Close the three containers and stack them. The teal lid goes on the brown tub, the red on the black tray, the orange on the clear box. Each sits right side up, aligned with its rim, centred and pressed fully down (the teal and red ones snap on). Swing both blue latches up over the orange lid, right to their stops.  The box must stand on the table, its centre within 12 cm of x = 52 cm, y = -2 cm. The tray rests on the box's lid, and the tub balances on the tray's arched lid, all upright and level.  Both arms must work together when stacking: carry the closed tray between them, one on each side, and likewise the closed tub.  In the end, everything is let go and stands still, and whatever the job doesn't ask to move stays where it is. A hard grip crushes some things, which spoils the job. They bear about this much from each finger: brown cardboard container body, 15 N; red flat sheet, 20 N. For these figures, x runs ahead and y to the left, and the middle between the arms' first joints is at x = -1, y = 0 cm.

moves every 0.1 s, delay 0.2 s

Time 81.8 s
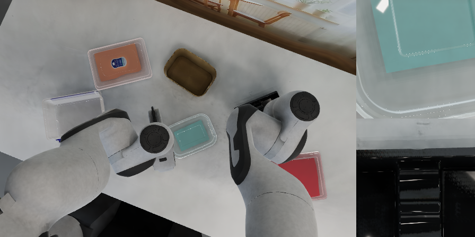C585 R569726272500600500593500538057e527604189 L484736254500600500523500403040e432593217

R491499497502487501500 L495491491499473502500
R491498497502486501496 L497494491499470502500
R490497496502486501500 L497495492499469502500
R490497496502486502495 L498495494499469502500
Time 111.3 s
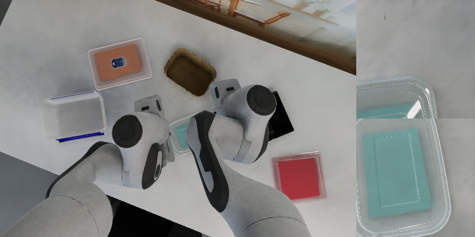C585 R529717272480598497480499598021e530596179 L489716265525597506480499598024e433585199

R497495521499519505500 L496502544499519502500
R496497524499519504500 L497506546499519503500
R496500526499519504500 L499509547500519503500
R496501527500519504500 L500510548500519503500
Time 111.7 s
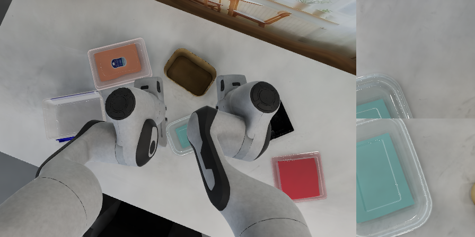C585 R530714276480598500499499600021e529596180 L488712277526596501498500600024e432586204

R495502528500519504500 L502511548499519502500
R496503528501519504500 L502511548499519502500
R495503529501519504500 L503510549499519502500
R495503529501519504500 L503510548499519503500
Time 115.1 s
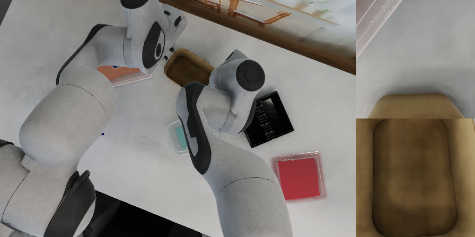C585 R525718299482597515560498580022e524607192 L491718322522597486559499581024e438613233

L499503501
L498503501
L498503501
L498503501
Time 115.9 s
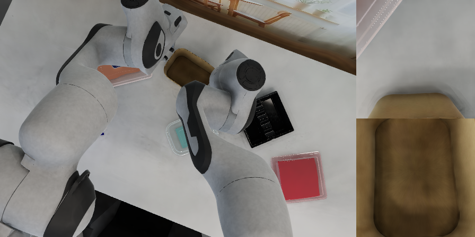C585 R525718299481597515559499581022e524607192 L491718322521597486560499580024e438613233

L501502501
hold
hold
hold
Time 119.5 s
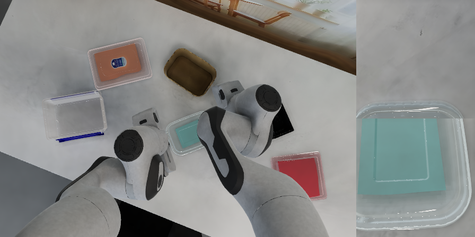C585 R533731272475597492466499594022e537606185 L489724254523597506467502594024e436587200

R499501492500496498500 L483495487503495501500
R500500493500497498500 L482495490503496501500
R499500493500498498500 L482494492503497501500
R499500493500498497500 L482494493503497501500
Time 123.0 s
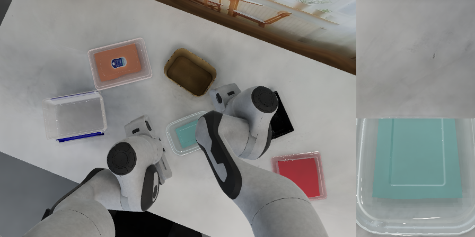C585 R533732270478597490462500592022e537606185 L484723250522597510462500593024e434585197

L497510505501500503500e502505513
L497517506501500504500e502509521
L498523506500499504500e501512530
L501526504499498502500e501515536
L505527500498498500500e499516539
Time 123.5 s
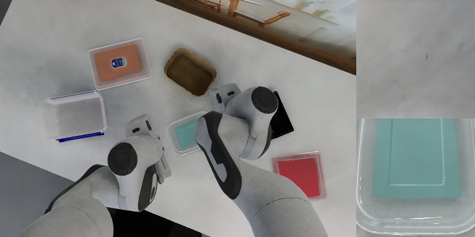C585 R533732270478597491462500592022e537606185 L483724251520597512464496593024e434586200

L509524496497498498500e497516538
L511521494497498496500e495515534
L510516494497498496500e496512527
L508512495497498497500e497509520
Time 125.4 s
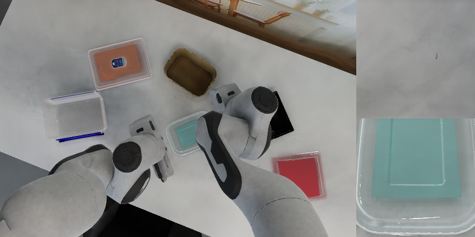C585 R533732270478597491462500592022e537606185 L486731251522597509463499593024e431590211

L503504499
L503504499
L503504499
L503504499
L503504499
L503504499
L502504500
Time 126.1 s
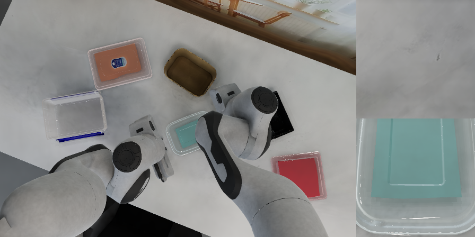C585 R533732270478597491462500592022e537606185 L486731250522597509463500593024e431590212

L502503501
L501502501
L502501502
L502500502
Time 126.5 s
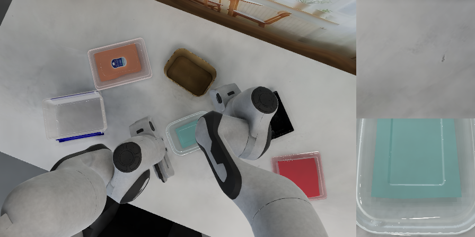C585 R533732270478597491462500592022e537606185 L486732250522597509462500593024e431591213

L502500502
L502500502
L502500502
L502500502
L502500502
L502500502
L502500501
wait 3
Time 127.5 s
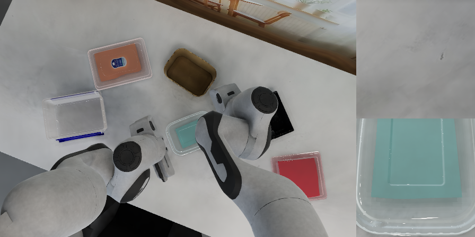C585 R533732270478597491462500592022e537606185 L486732250523597509462500593024e431591213

hold
R502505500501501500500 L500506500
R503510499 L499511499500501501500
R503511498501502500500 L499511500
R502513498 L499513500
R501512498 L499513502
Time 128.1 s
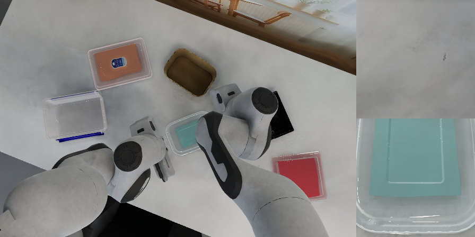C585 R534733270477597492462499593022e538606185 L486734250523597508462501593024e432592214

R501512498 L499513502
R501511499 L499512503
R501511499 L500512503
R501511500 L500512503
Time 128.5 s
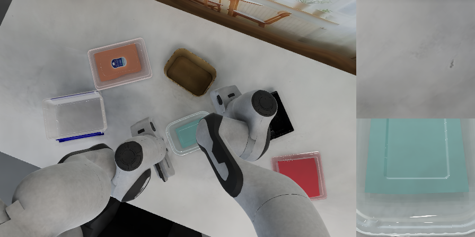C585 R534737270477597492463498593022e539608186 L486737250523597508462502592024e434594217

R501509500 L500510503
R501506501 L500507502
R501503502 L500504502
R501501502 L499502502
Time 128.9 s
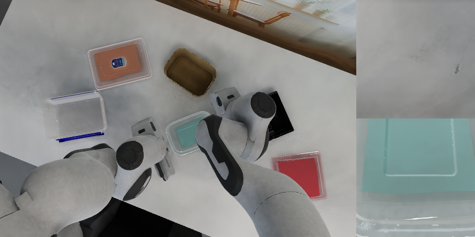C585 R534739269476597492463498593022e540610187 L486740250523597507462502592024e435596219

R501500502 L499501503
R501500502 L499500503
R501500502 L499500503
R501500502 L499500502
R501500502 L498500502
R501500502 L498501502
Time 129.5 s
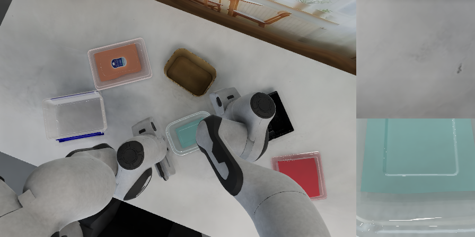C585 R534739269476597492463498593022e540610187 L487740250523597508462502592024e435597219

L498500502
L499500502
L499500502
hold
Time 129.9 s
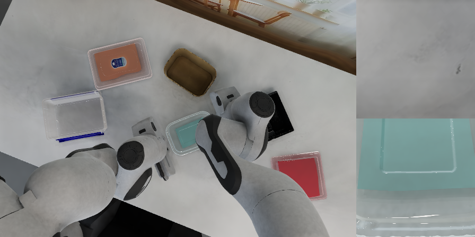C585 R534740270477597492464499593022e539610187 L487740250523597508462501592024e435597219

R499500499 L500500502
R497501498 L502501503502503501500
R495501497499500501500 L504501503502503501500
R493502497 L505502503502503501500
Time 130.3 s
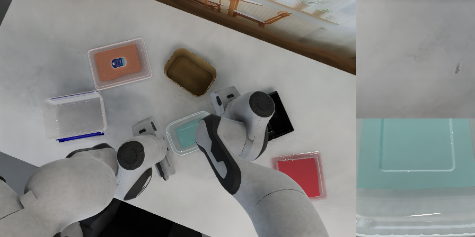C585 R534740270478597492464499593022e539610187 L487740250522597508462501593024e436597219

R494502496 L504502503
R495502496 L502502502
R496501496 L500501502
R497501496 L499501502
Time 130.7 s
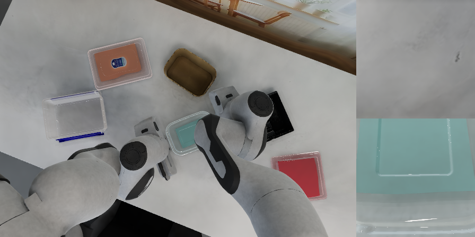C585 R533740270478597492463499593022e539610188 L488740250522597509463500593024e437597218

R497501496 L499501502
R497501496 L499501502
R497501496
R497501496
R498500497
R498500498
hold
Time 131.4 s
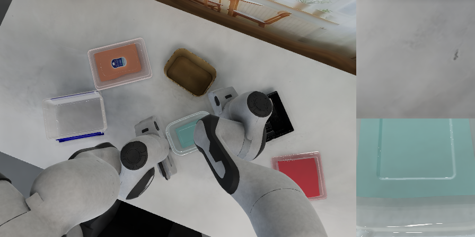C585 R532740269477597492463500593022e539610188 L488740251522597509464499593024e437597218

hold
hold
hold
hold
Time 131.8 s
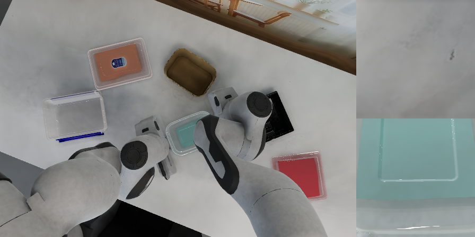C585 R532740269477597492463500593022e539610188 L488741251522597509465499594024e438598218

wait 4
R498499499 L501499500
R497498498 L503499500
R497498498 L504499501499499500500
R497498498 L505499501
R496498497 L505500502
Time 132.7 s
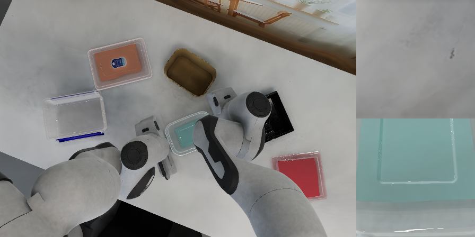C585 R531740269477597491463500593022e539610188 L488741251522597510464499593024e438598218

R495498497 L507500502
R495498497 L507500502
R495498497 L507499502
R495498497 L507499502
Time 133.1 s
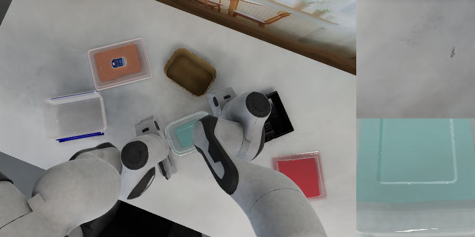C585 R531740269477597491464500593022e539610188 L488741251522597510464499593024e438598218

R495498497 L507499502
R495498497 L507499502
R495498497 L507499502
R495498497 L507499502
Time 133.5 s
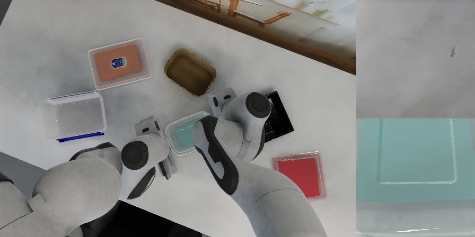C585 R531740269477597492464499593022e539610188 L488741251522597510464499593024e438598218

R495499497 L507499502
R495500498 L507499502
R495500498 L507499502
R495500498 L507499502
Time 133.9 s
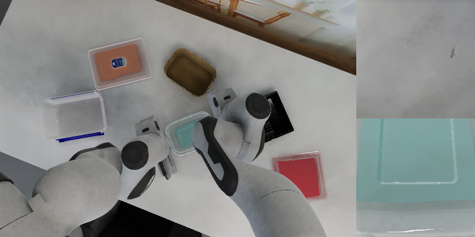C585 R531740269477597492464499593022e538609187 L488741251522597510464499593024e438597218

R495500498 L507499502
R495501498 L507499502
R495501498 L507499502
R495501498 L507499502
R493498498 L508496503
R492495497 L510493503
R491485497 L510484504
R491477497 L511474504
R492465498498501501500 L511460507499501498500
R493456498498502501500 L512447510500502498500
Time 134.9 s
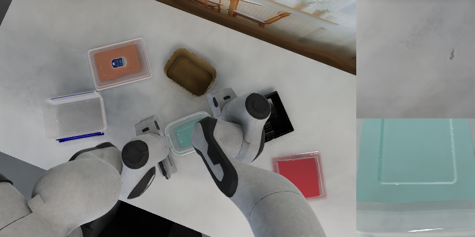C585 R531737269478597493464498593022e538607186 L488740251520598508464500593024e437596217

R494452500497504501500 L511439516501505497500
R493452501497507501500 L509435520501508497500
R491459504496510502500 L507440527501512497500
R490466507496513502500 L505447534501514498500
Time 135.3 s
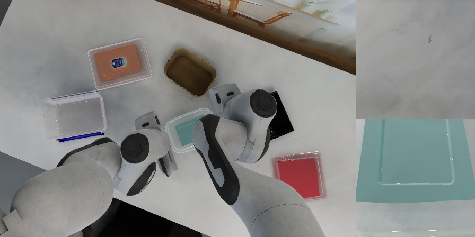C585 R532724271478598495467497595022e535601182 L489730255521598506466501594024e432591213

R490477511497515503500 L505459540502517498500
R491485514497516503500 L507469544502518498500
R491493517497517503500 L509478546501519498500
R491497520497517503500 L511485547501519498500
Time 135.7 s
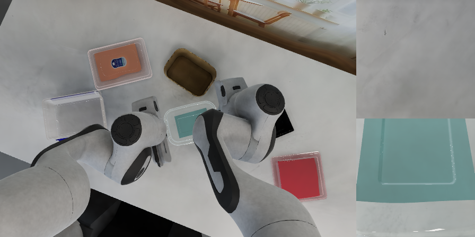C585 R532715273478597499482497598022e533597178 L486719265522597504481501598024e424586210

R491499523497517502500 L513490548500519499500
R491502525498517502500 L514495549500519499500
R491504527499517502500 L516498549500519498500
R491505529499517502500 L516499549500519498500
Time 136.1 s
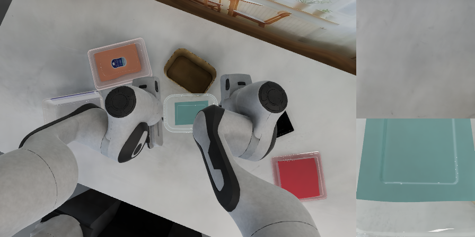C585 R531713277477597501500499600022e532597179 L485715277522597500499500600024e420587214

R490506531499517502500 L517499548499518498500
R490506532500517502500 L517499548499518499500
R490505534500517502500 L518498547499519499500
R490505534501517502500 L518498547499519499500
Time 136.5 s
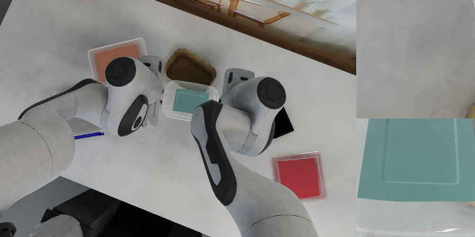C585 R530713281477597504519500598022e531598181 L485716291523597496517500599024e419592222

R489505535501517501500 L518499546499519499500
R489505535501517501500 L518500546499518499500
R489506536501516501500 L518501544499518499500
R489506535501515501500 L517502540499517499500
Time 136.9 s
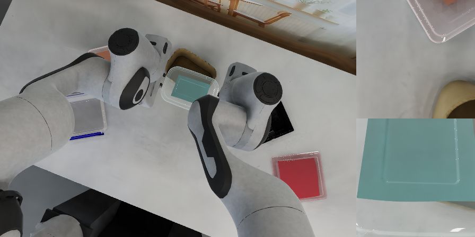C585 R529714286478597508536500593022e529600183 L486715304522597492535500594024e419599230

R491505531501511501500 L516501530499513499500
R492506529502509501500 L516502525499511500500
R493506528502508501500 L515502521499509500500
R494506527502507501500 L514501518499508500500
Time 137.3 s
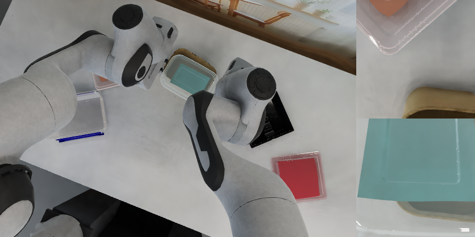C585 R527714290479597510548501588022e528602186 L487717314521597489548500588024e419606236

R495506526502506501500 L514500515499507500500
R496505525502505500500 L513500511499506500500
R497506523502504500500 L512500508499505501500
R497507523502503500500 L511501507499504501500
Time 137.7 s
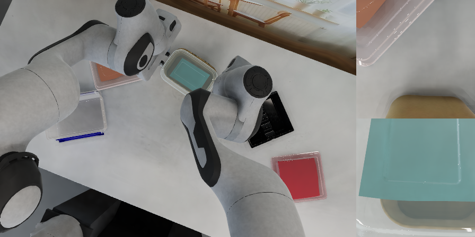C585 R526715292479597512554501584022e527603187 L488718320521597487554499584024e420610239

R498508522502503500500 L511502506499504501500
R498509522502503500500 L510503506499504501500
R498507521502502500500 L510501504499503501500
R499505521 L509499502
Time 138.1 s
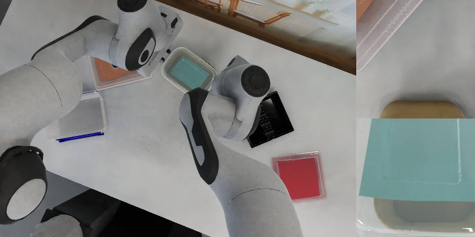C585 R525717293480597512557502582022e527604188 L489719322520597486556500583024e420613241

R499503520 L509497500
R500502520 L508496499
R499502520 L508495498
R499502519 L508495498
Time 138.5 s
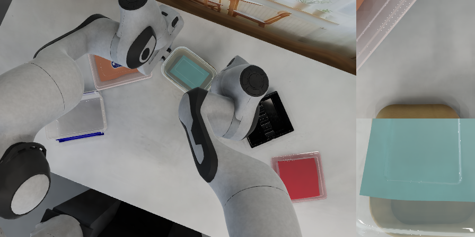C585 R525718294480597512558502581022e526605189 L489720323521597486557500582024e420615242

R499502519 L508496498
R499502519 L507497498
R498502519 L506499498
R497502520 L505499498
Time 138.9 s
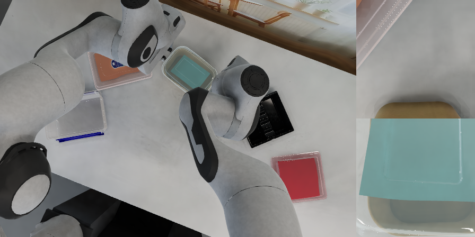C585 R526718294480597512558502581022e526605189 L490719323519597486559500581024e421615242

R497501519 L505499497
R497499516 L505499497
R496497514 L505499496
R496495513 L506499496
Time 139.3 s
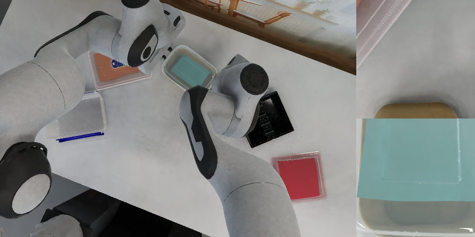C585 R526719295481597512558501581022e526606190 L490719323519597486559500581024e421615242

R496495512 L506499496
R496494512 L506499496
R496495512 L506499496
R496495512 L506499496
R496495512 L506499496
R496495512 L506499496
R496495512 L506499496
R496495511 L506499496
R496494511 L506499496
R498497513503498500500 L506503496500497499500
R499500515504497500500 L506506497500496499500
R501502516504496500500 L506508498500496499500
R501504516504496500500 L506510498501496499500
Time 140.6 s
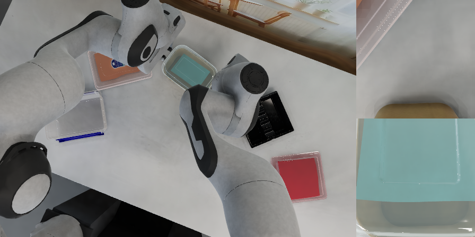C585 R526720296480597513559501581022e526607191 L489720323519597486559500581024e421615243

R500505515504497500500 L506511498501496499500
R500505514504497500500 L506511498501496499500
R500503513503497500500 L507509498501496499500
R500499513503497500500 L507506498501497499500
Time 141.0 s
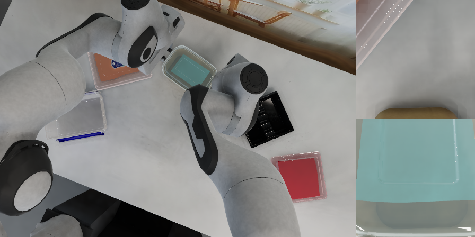C585 R527723296480597513558501582022e527609192 L489723323520597486558500581024e421616243

R500496513503497500500 L507503498501497499500
R500495513503497500500 L507501498501497499500
R499494513503498500500 L507500498501497499500
R499494512503498500500 L507500498501497499500
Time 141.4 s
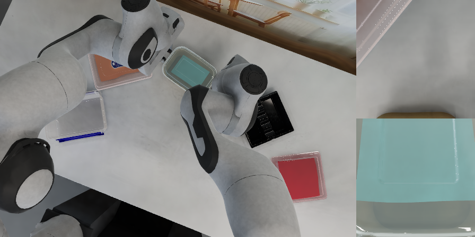C585 R527724297480597513558501582022e527610193 L489724324520597486558500582024e421617244

R499494512503498500500 L507500497501497499500
R499494512503498500500 L506500497501497499500
R499494512503498500500 L506500497501497499500
R499494512503498500500 L506500497
R499494512503498500500 L506500497
R499494512503498500500 L506500497
R499495512503498500500 L506500497
R499495511503498500500 L506500497
R499495511503498500500 L506500497
R500497512503498500500 L507503497501497499500
R501499512504498499500 L508506497501497499500
R501501512504498499500 L508508497501497499500
R501503512503498499500 L507510497
R500504511503497499500 L507510497
R500504511503497499500 L507510497
R500503512503497499500 L507510498
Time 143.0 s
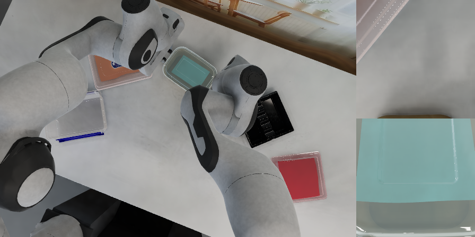C585 R527726297480597514558500582022e528611193 L490726323521597486557499582024e421618244

R500504512503497499500 L507510498
R500502512503497499500 L507507499
R500501512503497499500 L507505499
R500501512503497499500 L507506498
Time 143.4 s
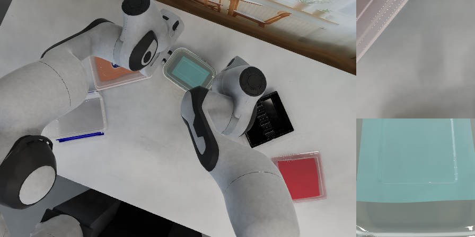C585 R527727297480597514558500582022e528611194 L489728323521597486557499582024e421619245

R500501512503497499500 L507506498
R500501512503497499500 L507506498
R500501512503498499500 L507506498
R500501512503498499500 L507506498
R500501512503498499500 L507506498
R500501512503498499500 L507506498
R500501511503498499500 L507506498
R500501511503498499500 L507506498
R500501511503497499500 L507506498
R500501511502497499500 L507506498
R500501511502497499500 L507506498
R500501511502498499500 L507506498
R503500509502498499500 L504505500
R506500507502498499500 L501504503
R510499505502498499500 L497504505
R513498502502498499500 L494503507
R517497500502498499500 L490502509
R520495497502497499500 L487500511
R520495497502498499500 L487500511
R519495498502498500500 L488499510
R517490496 L489493507500499501500
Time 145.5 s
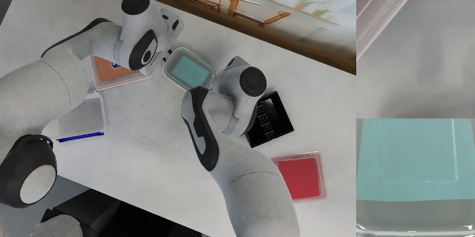C585 R528727297480597514557499582022e528611194 L489728324521597487556499583024e421620245

R514485494501499500500 L489487505500500501500
R522481486500498500500 L496482495499499502500
R530477478500496500500 L503479484499498502500
R541479470500494500500 L512481472499495502500
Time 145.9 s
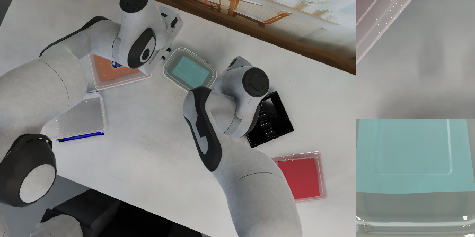C585 R529726297480597515557499582022e529611193 L489727325521597487556499583024e421619245

R547482464499492500500 L517485463499493502500
R548486463499491500500 L516489458500491502500
R547488463499491500500 L516492457501490502500
R545489464499490500500 L514493457501489501500
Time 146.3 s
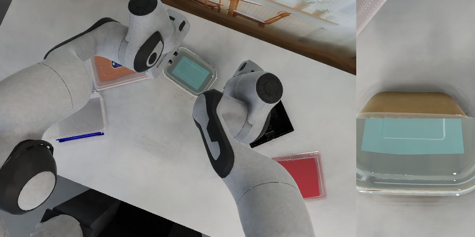C585 R538724291479597515553499584022e533608189 L497723318521597486554501584024e423617243

R544489465499490500500 L514493457501489501500
R533488472499492500500 L504493468501491501500
R533488472499492500500 L504493469501491501500
R534488471499491500500 L506492468501490501500
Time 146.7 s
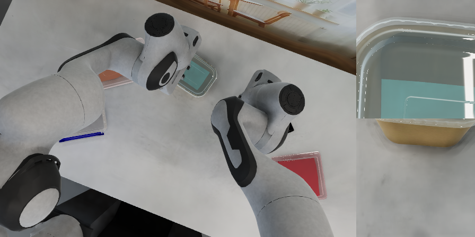C585 R549724284478597513548499588022e537606185 L506724306522597487549501587024e427613239

R538488468499490500500 L510493464502489501500
R533489472500492499500 L505493471502491501500
R535489471500493499500 L507493469502491501500
R535489470499492499500 L507493469502490501500
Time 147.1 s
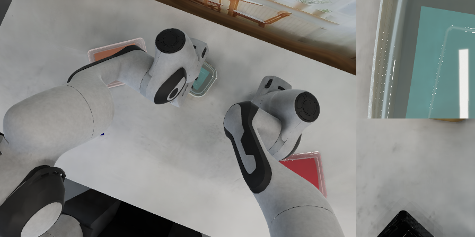C585 R557724278477597511542499591022e540605182 L513724297522597488544501590024e430610236

R539489467499491500500 L510493466502489501500
R532489472499492500500 L503493474502490501500
R534489471499492500500 L504493473502490501500
R535489470499491499500 L505494472502490501500
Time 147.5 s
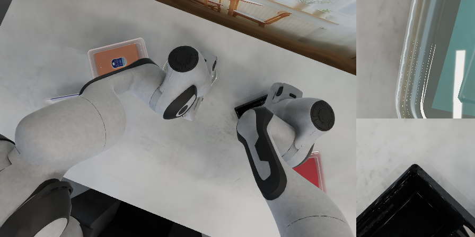C585 R565724273477597510537499593022e543604179 L521723288523597489538502592024e434608232

R538489467499490499500 L508494469502489501500
R532489472499492499500 L503494476502491501500
R534489470499492499500 L505494475502490501500
R535490468499491499500 L506494474502490501500
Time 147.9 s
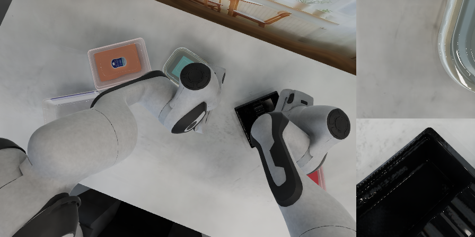C585 R573724267476597509532499595022e546604176 L528723279523597490533502594024e437607229

R538490466499490499500 L509494471502489501500
R532490471499492498500 L503494478502491500500
R534490470498491498500 L505493477502490500500
R535490469498490498500 L506493476502489500500
